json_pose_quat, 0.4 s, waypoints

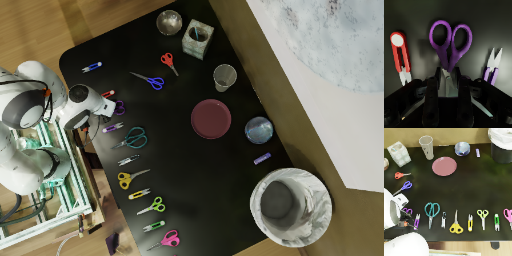R 275 155 18, 1 -1 -100, 5 -100 1, 29. Camera 559 -240 1414, 4 12 -99, 93 -37 -1
{"arm": {"position": [0.275, 0.155, 0.018], "rotation": [0.003, 1.000, 0.026, 0.002], "gripper": 0.029}}

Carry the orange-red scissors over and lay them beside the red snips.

{"arm": {"position": [0.274, 0.155, 0.026], "rotation": [0.000, 1.000, 0.026, -0.001], "gripper": 0.036}}
